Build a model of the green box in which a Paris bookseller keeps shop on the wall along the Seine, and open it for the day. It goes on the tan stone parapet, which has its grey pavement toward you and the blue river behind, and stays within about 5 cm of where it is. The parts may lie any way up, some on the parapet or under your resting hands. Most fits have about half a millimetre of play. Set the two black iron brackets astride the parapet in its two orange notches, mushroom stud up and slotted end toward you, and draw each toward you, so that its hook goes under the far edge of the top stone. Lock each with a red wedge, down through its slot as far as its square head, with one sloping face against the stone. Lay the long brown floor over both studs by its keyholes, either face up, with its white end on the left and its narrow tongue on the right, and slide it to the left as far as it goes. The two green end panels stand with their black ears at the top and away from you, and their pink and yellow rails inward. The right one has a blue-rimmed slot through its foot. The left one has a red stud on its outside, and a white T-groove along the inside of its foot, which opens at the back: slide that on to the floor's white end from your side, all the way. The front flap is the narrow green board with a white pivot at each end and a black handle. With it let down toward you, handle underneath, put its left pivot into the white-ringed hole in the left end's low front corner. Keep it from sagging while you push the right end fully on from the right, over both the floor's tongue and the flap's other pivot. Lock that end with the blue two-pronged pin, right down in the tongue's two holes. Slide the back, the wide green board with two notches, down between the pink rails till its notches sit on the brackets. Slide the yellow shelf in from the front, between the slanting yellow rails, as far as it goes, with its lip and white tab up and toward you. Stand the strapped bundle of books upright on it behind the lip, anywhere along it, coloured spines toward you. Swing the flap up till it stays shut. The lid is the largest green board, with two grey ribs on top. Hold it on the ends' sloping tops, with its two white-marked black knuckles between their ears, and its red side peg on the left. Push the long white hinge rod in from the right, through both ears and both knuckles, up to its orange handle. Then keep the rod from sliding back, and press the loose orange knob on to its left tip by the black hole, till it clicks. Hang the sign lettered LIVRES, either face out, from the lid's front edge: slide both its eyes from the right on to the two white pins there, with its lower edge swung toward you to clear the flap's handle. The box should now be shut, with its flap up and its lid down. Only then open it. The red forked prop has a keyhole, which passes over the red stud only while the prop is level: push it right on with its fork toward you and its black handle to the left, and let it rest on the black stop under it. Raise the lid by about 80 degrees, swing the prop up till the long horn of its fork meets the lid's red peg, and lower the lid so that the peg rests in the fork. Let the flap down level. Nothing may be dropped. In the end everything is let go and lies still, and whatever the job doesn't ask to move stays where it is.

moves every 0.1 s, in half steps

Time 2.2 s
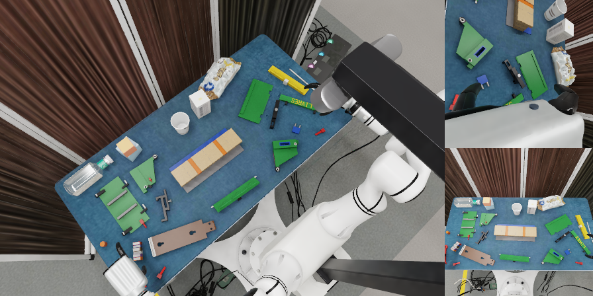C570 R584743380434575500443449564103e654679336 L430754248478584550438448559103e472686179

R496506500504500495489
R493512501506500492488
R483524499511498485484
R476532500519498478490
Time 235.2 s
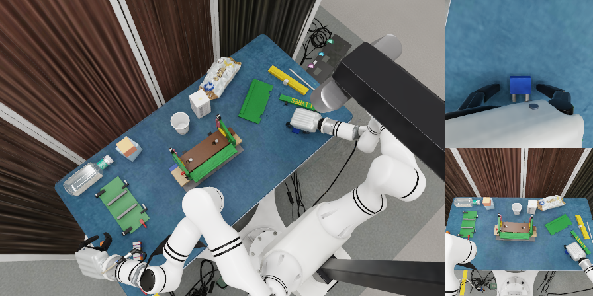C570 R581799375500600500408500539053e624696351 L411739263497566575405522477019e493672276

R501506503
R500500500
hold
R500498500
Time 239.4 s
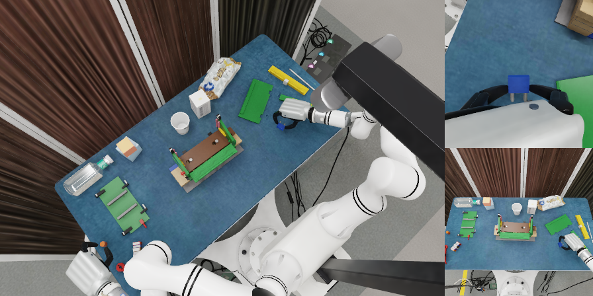C570 R562783373472590467414491550028e619686354 L414735255499580560413469539019e463683246

L499496502
hold
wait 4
R492498498496502505490 L500500500499504502500
R484494497492504507490 L501498498497508505500
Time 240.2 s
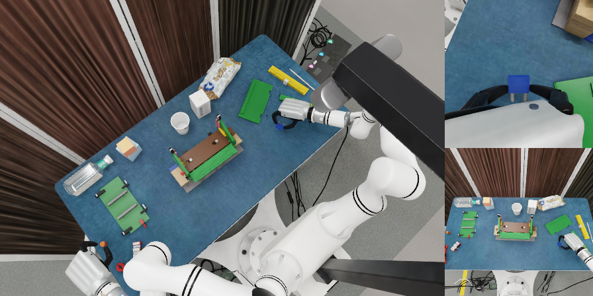C570 R560782372470589465414491550028e619686354 L414734255499579561414468541019e462683244

R467490495483506512490 L503496493496516513500
R454486494476508517490 L505496489493522519500e480494448
R446484492474508521490 L506498487491526523500e478488439
R446482492473508520490 L503488490496526522500
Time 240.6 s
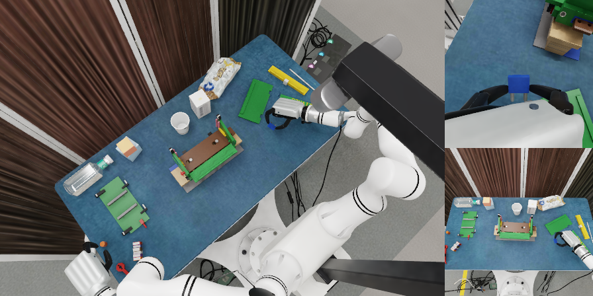C570 R551779371456576452419489558028e617689354 L414734253497582557427459555019e459683236

R444482491473508520490 L503490488493526523500
R444482493474508523490 L504494487491528523500
R443484490472508522490 L506498487492528521500e491496449
R444484493473510520490 L507498490492524521500e491488449
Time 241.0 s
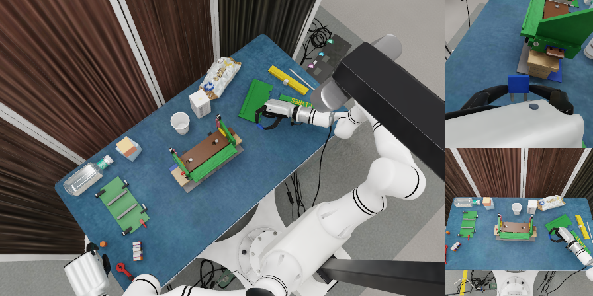C570 R539775369442556441425489565028e614693353 L415733250493585553447452570019e458685227

R442482492472510522490 L503492493496516513500
R444482493472510522490 L503496495496512509500
R444484493472508522490 L502498496497506505500
R444484493472510522490 Le497484483
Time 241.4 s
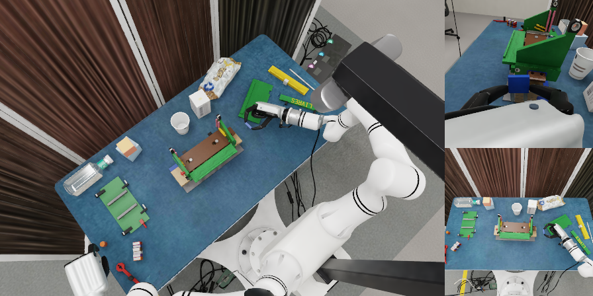C570 R527771367430532436431492572028e610699352 L416732250492585551454451574019e457684223

R443484490473510520490 Le497480483
R444484491473508520490
R466490497485506513490
R472496498489506510490
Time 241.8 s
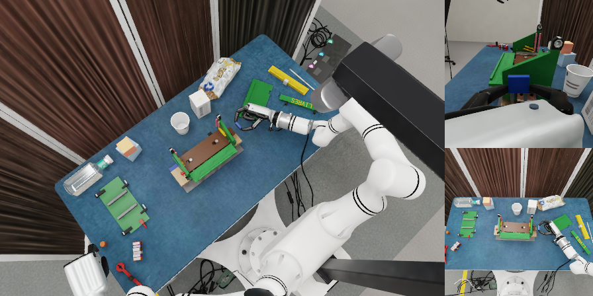C570 R518768365424515436435496576028e607704350 L415731249492585551454451574019e457682222

R470496497486506511490 Le498480481
R469498492486504511490 Le498476477
R483498499490502506490
R488506497495502502490
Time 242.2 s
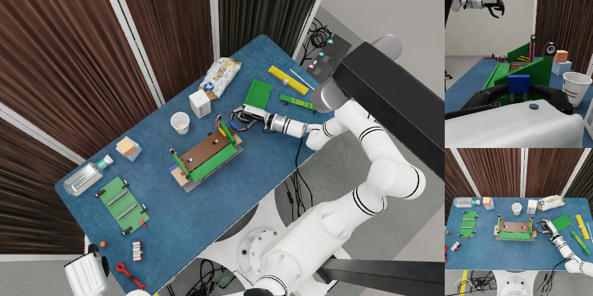C570 R513767365422503438438498578028e604708348 L416732250492585552454451574019e457680219

R488510497497502501490
R487512494496502503490 Le500478478
R488510497 Le501474474
R493508497
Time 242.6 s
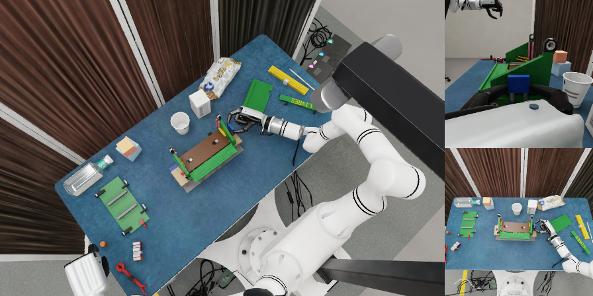C570 R510769364421501439439499579028e603711346 L416732249492585552454451574020e457677217

R496510498
R496512498
R496512498 Le502482477
R500506500 Le502482477
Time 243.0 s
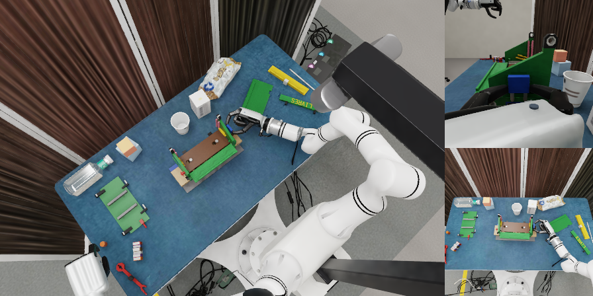C570 R510770363421501439439499579028e602713345 L416732250492585551454451574020e457676215

R500504500
R501502498
hold
hold
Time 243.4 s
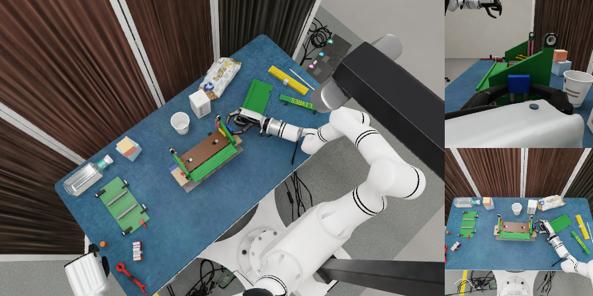C570 R510770363421500439439499579028e602713345 L416732250492585552454451574020e457675215

hold
hold
hold
hold
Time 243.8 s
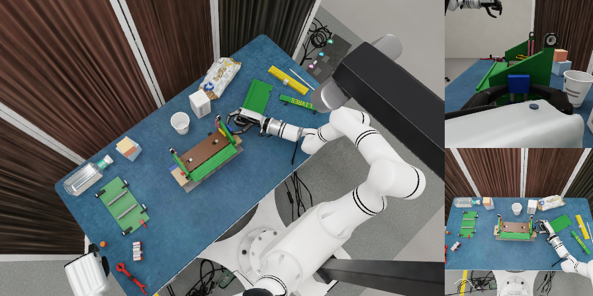C570 R510770363421501439439499579028e602713345 L416732250492585552454451574020e457674214

R501502503
R500502504497500501490
R500502504
R501504503
R500504500
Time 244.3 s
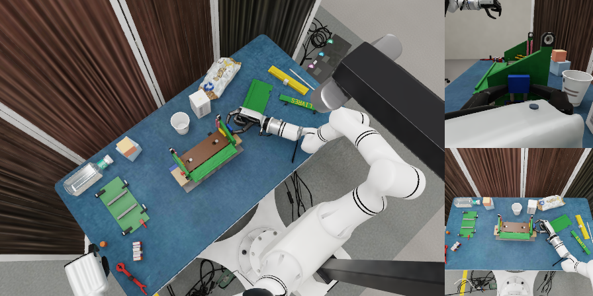C570 R510771364421500439439499579028e601713345 L416732250492585551454451574020e457674214

R500506500
R501508498
R502508501
R501508498
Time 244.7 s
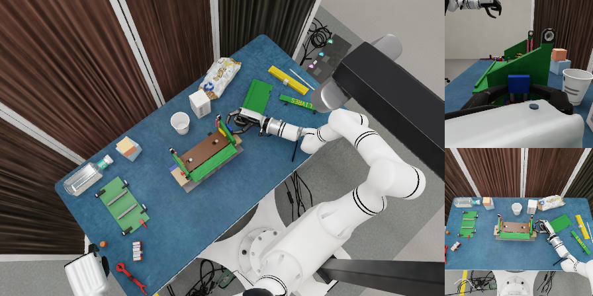C570 R510772364421500439439499579028e601714344 L416732250492585551454451574020e457674214

R500508500
R501508498
R502508501
R503510499
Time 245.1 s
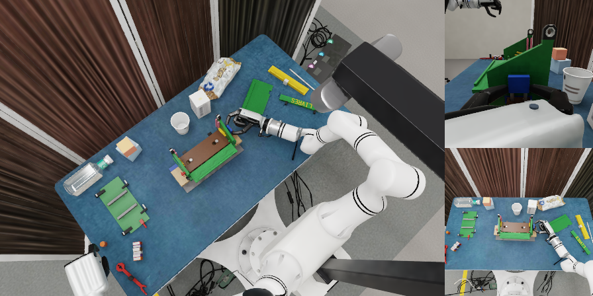C570 R510773364421500439439499579028e601716343 L416732250492585551454451574020e457674214

R502512501
R500512500
R500510500
R502508501
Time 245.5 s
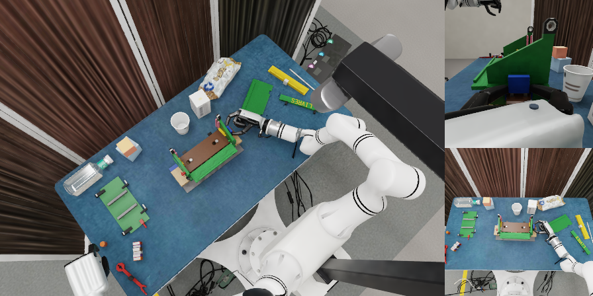C570 R509775364421500439439499579028e600718342 L416732250492585551454451574020e457674214

R502510501
R501510498
R501510498
R500506500
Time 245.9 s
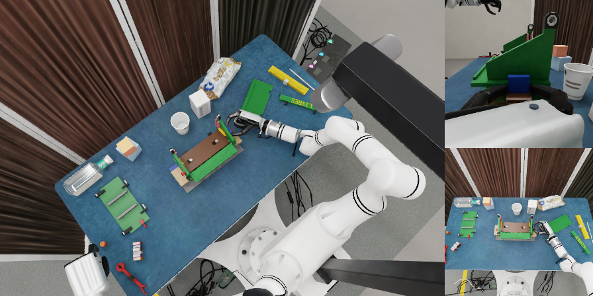C570 R509776364421500439439499579028e600719340 L416732250492585551454451574020e457674214

R502506501
R503504499
R503504499
R503504499
R502504501
hold
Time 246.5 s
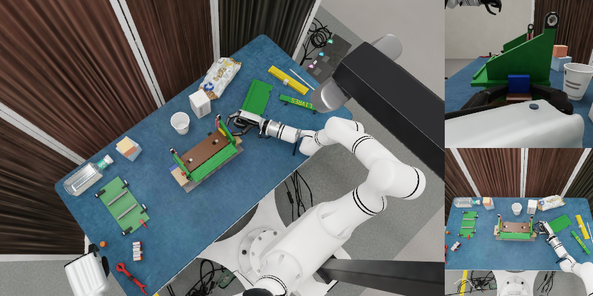C570 R509777364421499439439499579028e600720340 L416732250492585551454451574020e457674214

hold
R500500500
hold
hold
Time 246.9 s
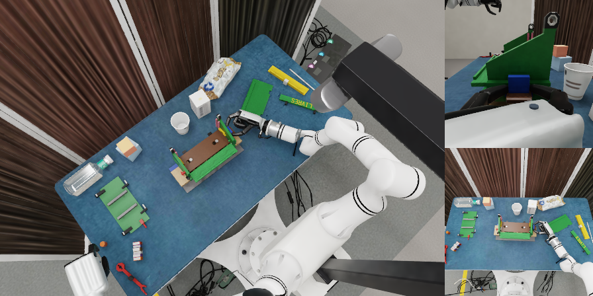C570 R510777364421499439439499579028e600719340 L416732250492585551454451574020e457674214

hold
hold
R500500500500500500525
R500500500500500500525
R500500500500500500519
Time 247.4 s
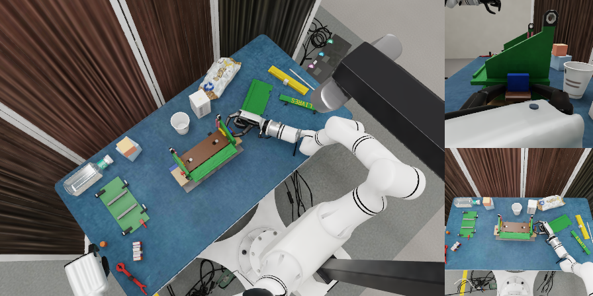C570 R510777364421500439439500579038e600719340 L416732250492585551454451574020e457674214

R498498499501500503506
hold
hold
hold
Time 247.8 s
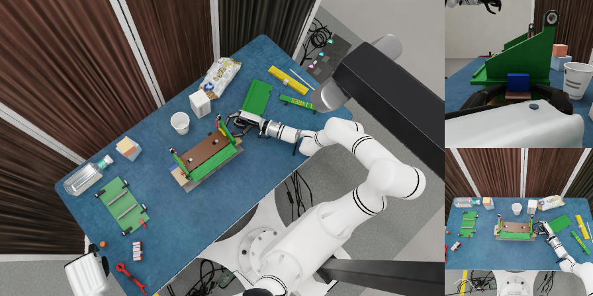C570 R510777364421500439439499579039e599720340 L416732250492585551454451574020e457674214

hold
hold
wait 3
R506500505 L504496511498500495500
R513500511 L509492522496498489500
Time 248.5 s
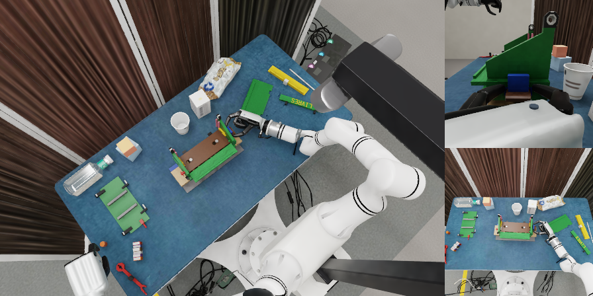C570 R510777365421499439439499579039e600720340 L416731251494586551453453574020e458672216

R524500520504500497509 L519480544493498481505
R530500525504498495509 L526474557490496475505e520400541
R522500519504500497506 L518478542493498483500e519420520
R516504517510498494512 L520478543493496481505
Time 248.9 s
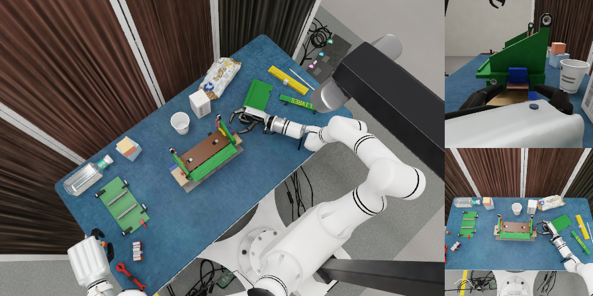C570 R515777368421502438438498579046e602719341 L420728259505589546445464575021e461657223

R516504521516496490512 L524478551490494475505
R516502523516496490508 L523474553492498480500
R514504522518496486512 L520476547490496480505
R512508521522494482511 L525476554488494474505e559418521
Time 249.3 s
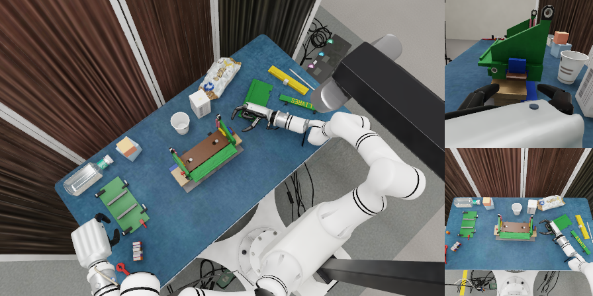C570 R518778373424517437435494576057e603716343 L425723270519589540437480575023e469643230

R508504520518496486507 L521476548489496481500e552432512
R508504520519496487512 L521476548489496481505
R510506520523494484512 L525476554490496475505
R508502520518496486508 L523478549492498480500
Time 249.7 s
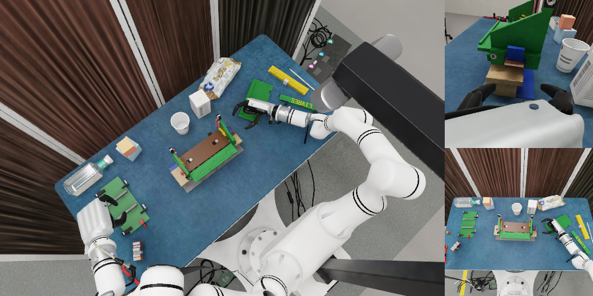C570 R520779376428532438433490573066e604712346 L430719280532587536433494574025e479632233

R509504518518496486512 L519478544488496483500
R511506519521494484512 L521474552486494478500e548466507
R508504520519494487508 L519476549490500484500e536476504
R508502520519496487512 L517478548490500484500
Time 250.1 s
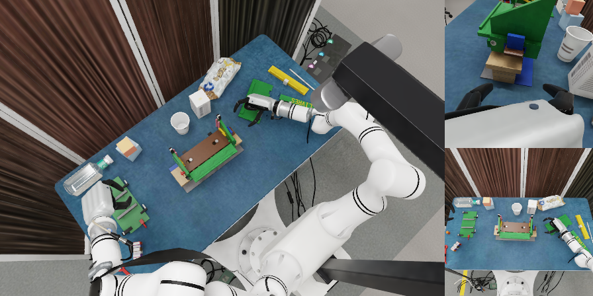C570 R523780380435549442428487569076e604707348 L435714290546583532430512571025e488626236

R512506521524494483512 L524478556487496476500
R508502520518496486508 L521480550488500483500
R508504520518496486511 L520484545487502485500
R510506520521494484510 L524480551486498478500
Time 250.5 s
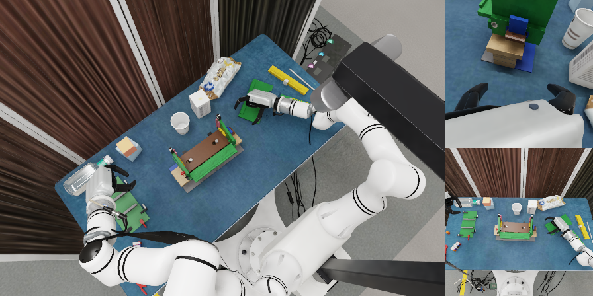C570 R525782384442562447425485564087e604704350 L438710299557577529430526567025e492626243

R508502520518496486507 L526482548488502483500
R508504520518496486510 L525484545488502483500e504518537
R510506520521494484509 L526480552487498476500
R509504518519496487506 L524484547488502483500
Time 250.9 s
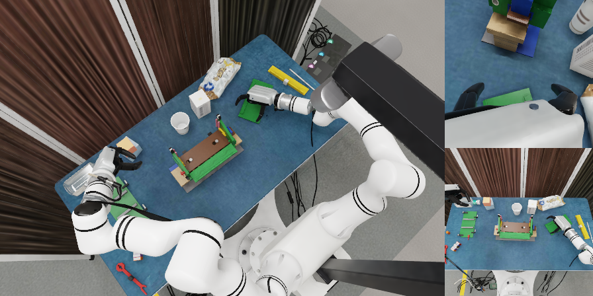C570 R527783388452576456421484559096e603700351 L443704311569568527434542563025e493631252

R508504520520496485500 L528490544486502482500
R511506523524494483500 L525484550487498476500
R507500519517496488500 L520490536490502484500
R509504518518496486500 L516498519492502489500
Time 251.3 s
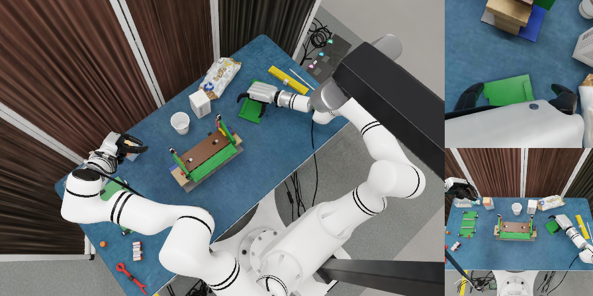C570 R529784392461586466418484554097e603698352 L448700320577560523441554559025e489638257

R514506522525494481500 L513496519494500490500
R513504528529494481500 L511498514496502494500
R513506528530494479500 L507504503
R514508527528492478500 L503504499
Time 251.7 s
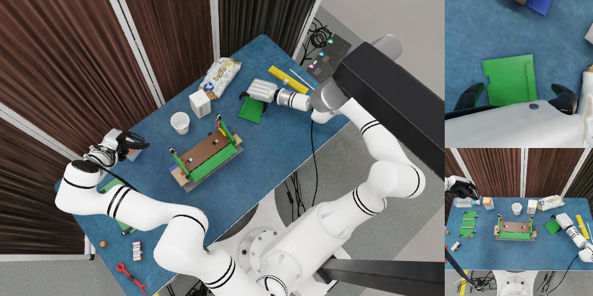C570 R533786398478596486412486546097e601695353 L449700323579557522443558558025e486641258

R514506527527492480500 L504502502
R516508527528494478500 L504502502
R516508527527494480500
R513508524525494481500
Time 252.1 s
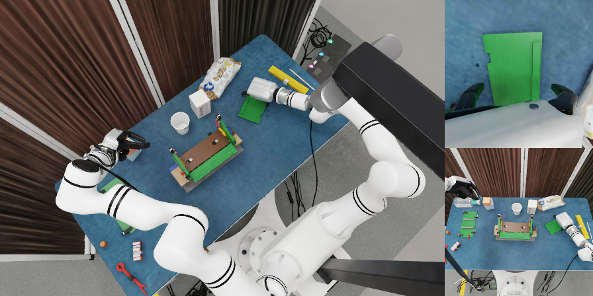C570 R536787403491600504409490540097e600694353 L449700323580557521443559558025e486642258

R511510523524494483500 Le504508511
R503508512513496491500 Le504508511
R501512507507498495500
R503512508506500496500
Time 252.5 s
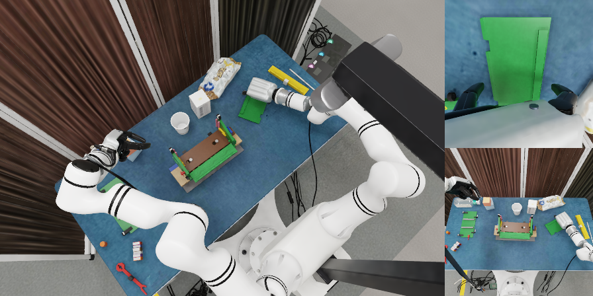C570 R538789407499599516407494536097e598696352 L450700323580556521443559557025e486643259

R504514506504500495500
R505514507504500495500
R501514507
R502516505
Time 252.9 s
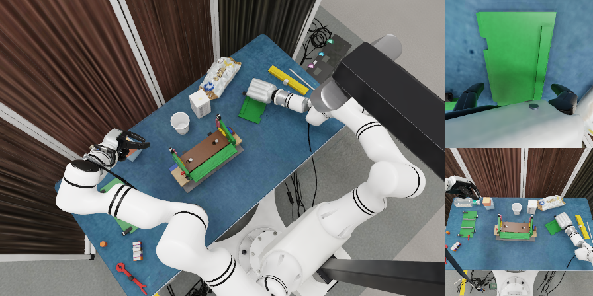C570 R538792408501598518407494536097e598699351 L449700323580556521443559557025e486643259

R501512503
R502506501
hold
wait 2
R502504501
